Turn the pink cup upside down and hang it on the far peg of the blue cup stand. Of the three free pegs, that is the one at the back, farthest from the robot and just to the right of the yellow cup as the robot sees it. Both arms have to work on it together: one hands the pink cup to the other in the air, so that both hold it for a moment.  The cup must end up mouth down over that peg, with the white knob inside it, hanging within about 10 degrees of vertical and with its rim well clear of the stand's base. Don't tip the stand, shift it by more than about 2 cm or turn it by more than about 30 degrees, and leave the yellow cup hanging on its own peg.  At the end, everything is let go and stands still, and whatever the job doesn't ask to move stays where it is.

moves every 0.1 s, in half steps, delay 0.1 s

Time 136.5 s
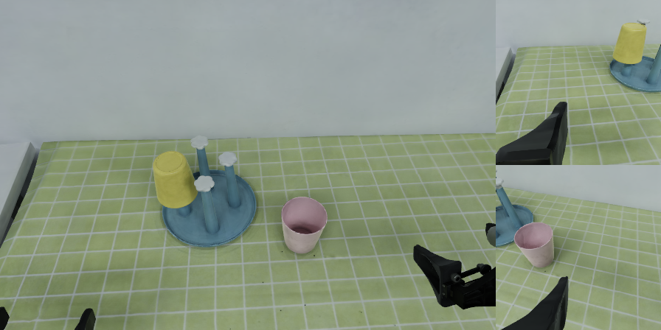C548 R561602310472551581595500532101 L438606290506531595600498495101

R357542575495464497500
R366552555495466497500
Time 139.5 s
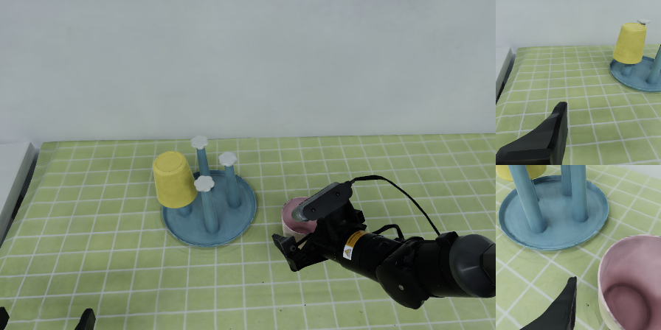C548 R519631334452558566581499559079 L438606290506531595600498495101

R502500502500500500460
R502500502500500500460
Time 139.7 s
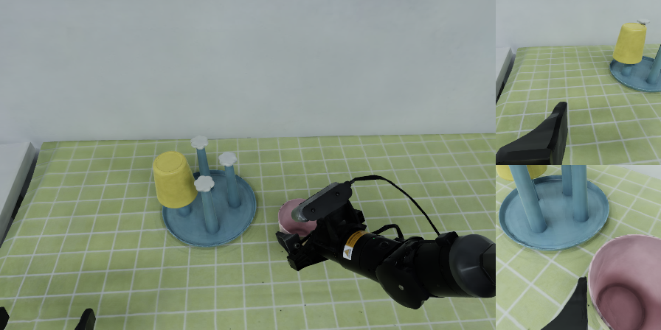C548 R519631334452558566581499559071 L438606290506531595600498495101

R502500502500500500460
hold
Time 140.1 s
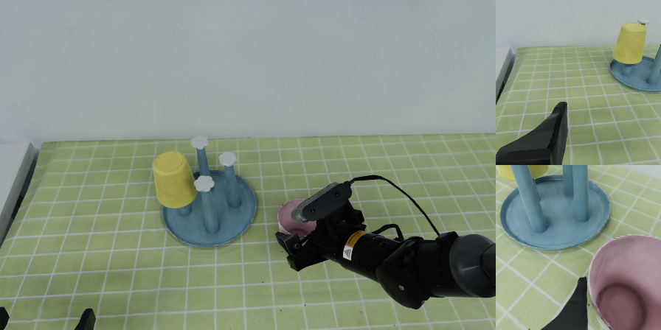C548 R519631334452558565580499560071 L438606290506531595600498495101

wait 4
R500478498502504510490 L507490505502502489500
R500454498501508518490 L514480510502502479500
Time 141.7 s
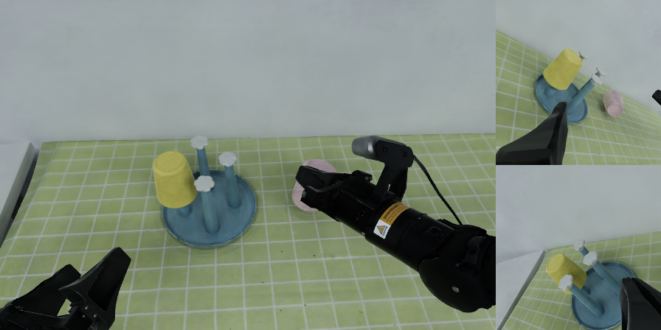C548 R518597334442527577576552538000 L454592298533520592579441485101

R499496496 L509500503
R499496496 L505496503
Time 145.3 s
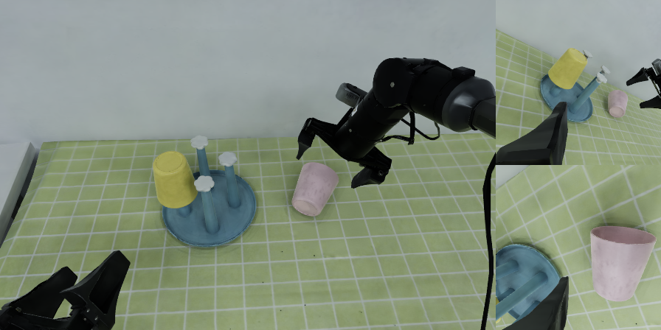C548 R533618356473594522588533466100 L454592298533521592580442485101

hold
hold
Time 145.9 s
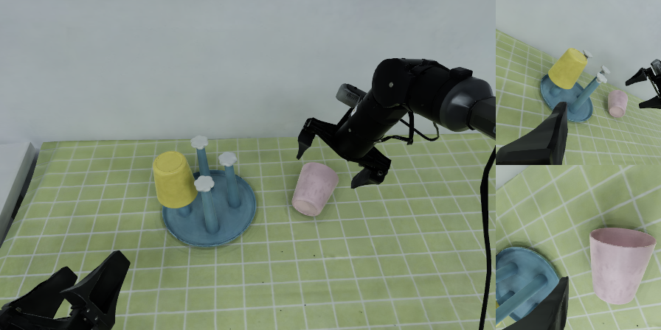C548 R533619357473594521587533464100 L454592298533521592580442485101

R476586512486500490500
R477578506488498492500
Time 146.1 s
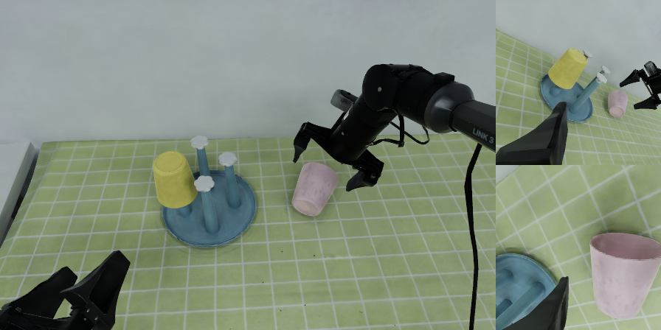C548 R532625358475595518587531462100 L454592298533521592580442485101

R481564506493498493500
R488538502497496494500
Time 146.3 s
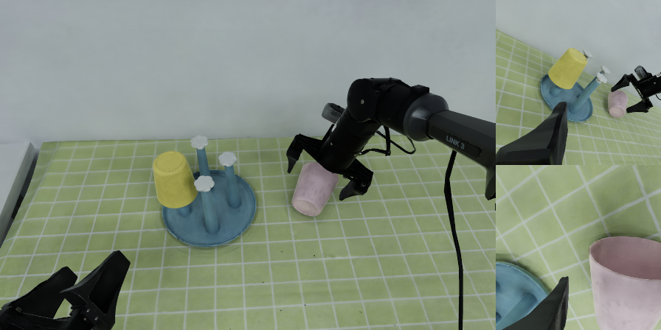C548 R530632359477596514588527460100 L454592298533521592580442485101

R491522504
R494508503
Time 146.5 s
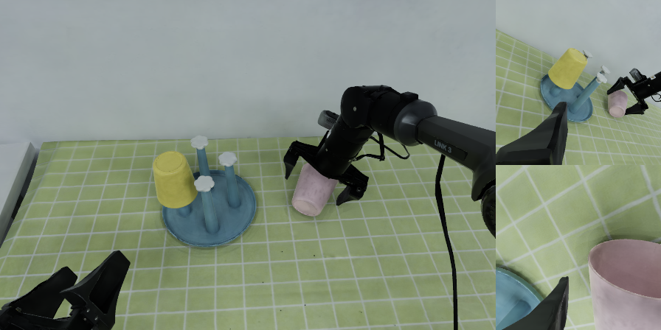C548 R529636359477597512588526460100 L454592298533521592580442485101

R494502503
R496500501504498499460
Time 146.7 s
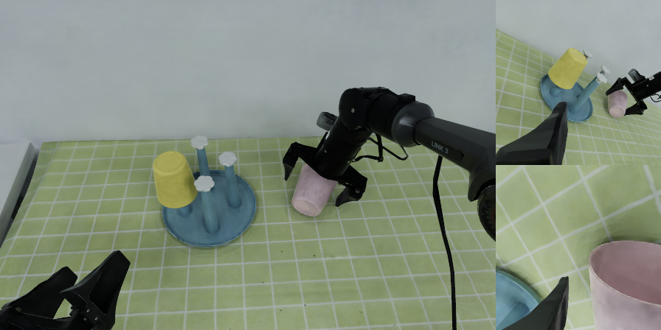C548 R529636359478597512588525460100 L454592298533521592580442485101

R496500501504498499460
R496500501504498497460
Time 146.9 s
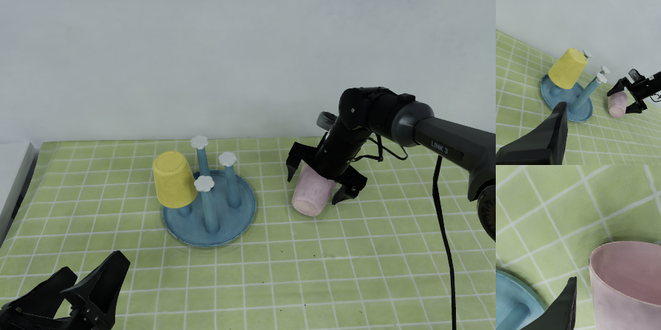C548 R529636359478597512588526460079 L454592298533521592580442485101

R496498501504498497460
R496498501502498500460
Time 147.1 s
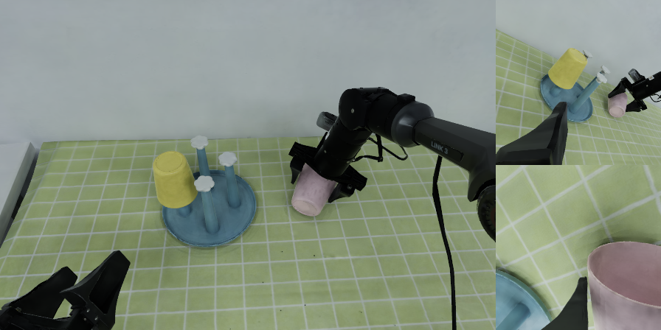C548 R529637359478597513588525460070 L454592298533521592580442485101

R496500501502498500460
hold
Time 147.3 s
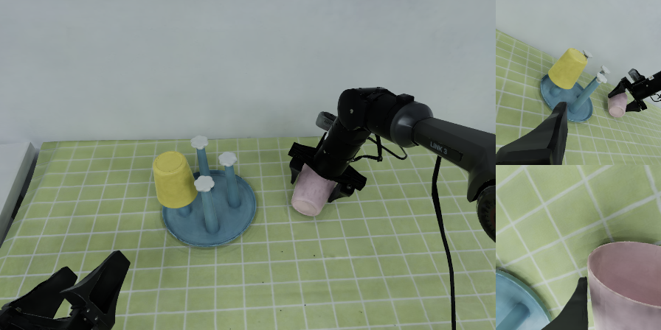C548 R529636359478597513588525461070 L454592298533521592580442485101

hold
hold
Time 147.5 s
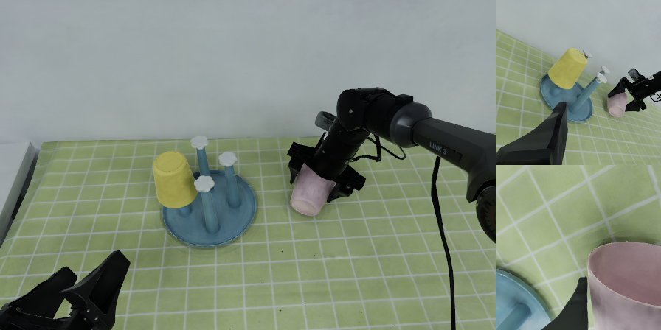C548 R529636359478597513588526461070 L454592298533521592580442485101

hold
R502480500504504501490 L507488507499500492500
R500458500509508503490 L515478516495500483500
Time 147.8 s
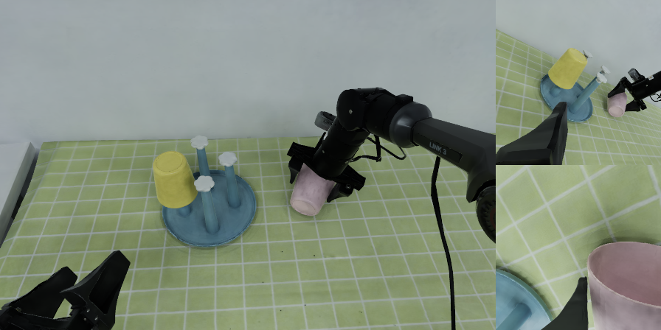C548 R529636359478597514588526461070 L454592298533521592580441485101

R498420500518514507490 L527460528492500467500
R497390505524520512490 L537450538488500455500
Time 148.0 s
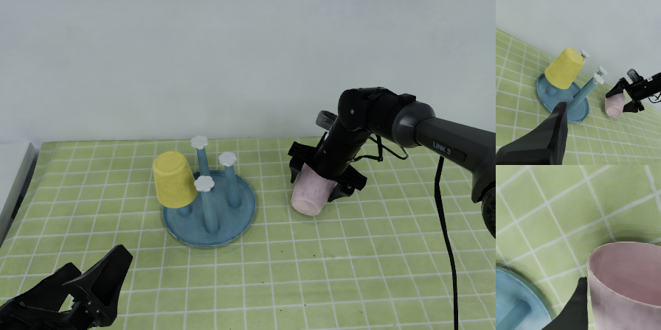C548 R529634359478596516588526461070 L456590300534521592577438485101

R493366505532526519490 L547444548484500448500
R493356505536530522490 L553442556483498442500
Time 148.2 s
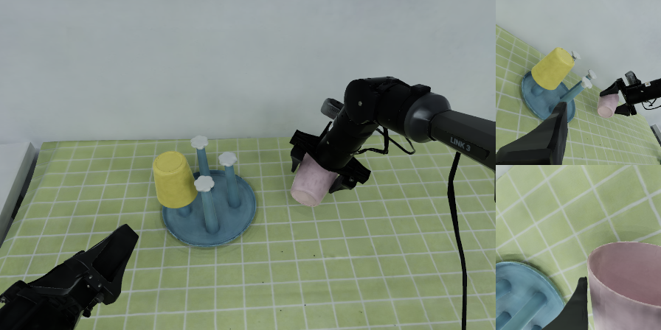C548 R528625359476594524585532458070 L459586303537520591568428488101

R488354500538532528490 L560446560481498440500
R484354499538532532490 L562452564479496441500
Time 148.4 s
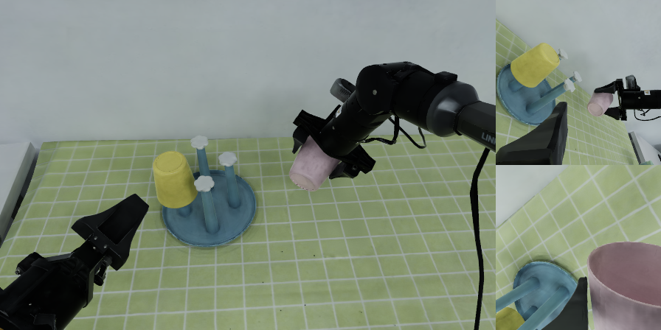C548 R528614359473590535579541455070 L464582308540519590555417492101

R475360494535532538490 L569460565477496441500
R470368489534532543490 L571466566477496441500
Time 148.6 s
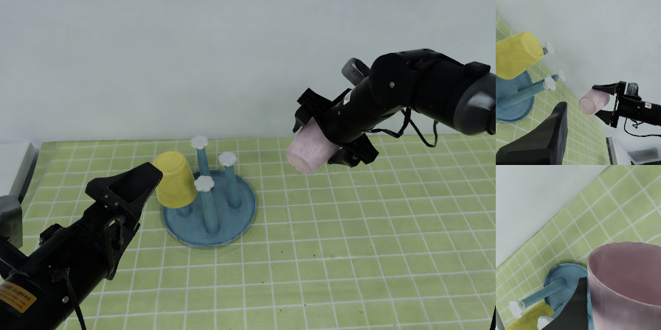C548 R526602358470583547571552453070 L470578313543517589541409498101

R458386481529530548490 L577476565475494441500
R451398474525528550490 L581482567475494441500
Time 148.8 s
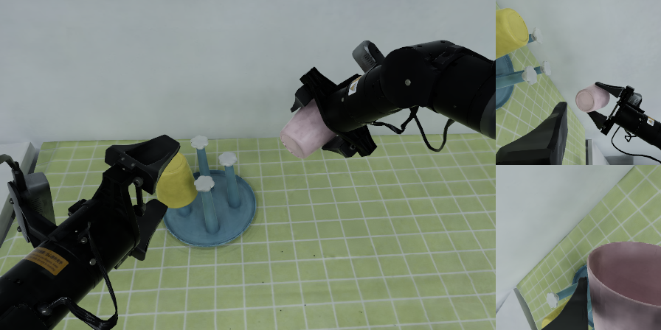C548 R523592357465575557561564453070 L476576319544517588525403506101

R441424468517522552490 L580494559477494449500
R437442467513516550490 L572496552479494453500
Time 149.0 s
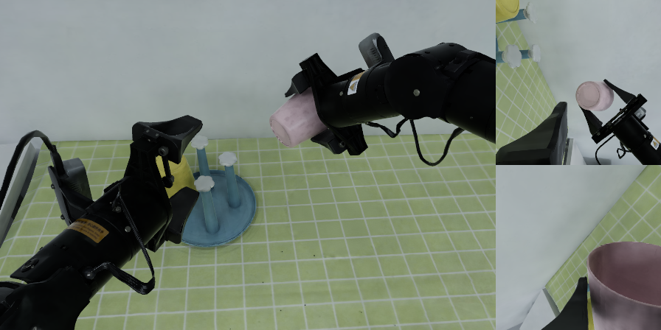C548 R519585355461566564548574453070 L483576325545517587510402514101

R446464471507510539490 L557500536483494464500
R457476477505506530490 L541502527489496474500
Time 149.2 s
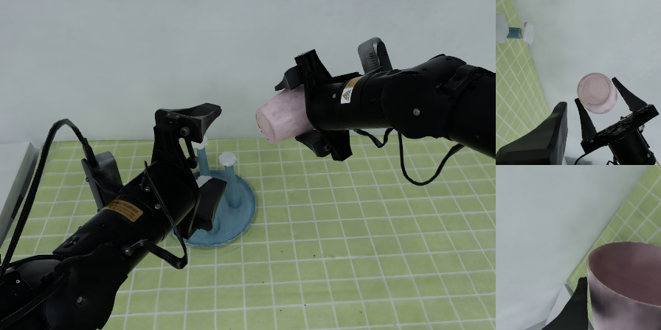C548 R512582351454557568534582454070 L491576330546517587495402521101

R478482490503504518490 L521500515493498485500
R491484497504502509490 L507498507499498494500
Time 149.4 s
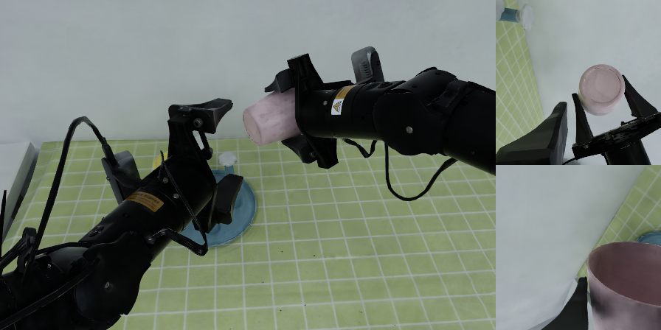C548 R510582349452555568530583454070 L493576331546517587490403524101

R500484502503502506490 L502496500
R500484502
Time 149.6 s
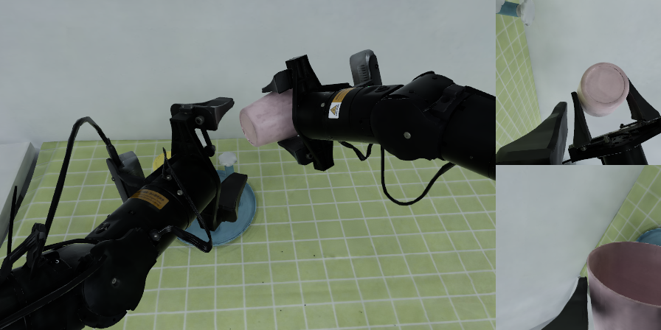C548 R509581349452554569529584454070 L493576332546517587488404525101

R500486502
R500486502
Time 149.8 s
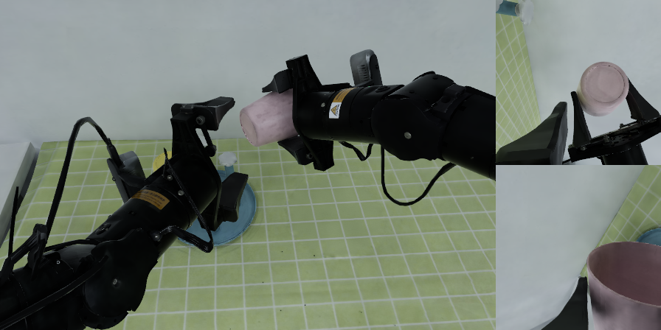C548 R509581349452554569529584454070 L494576332546516587488404524101

R500488502
R500490502
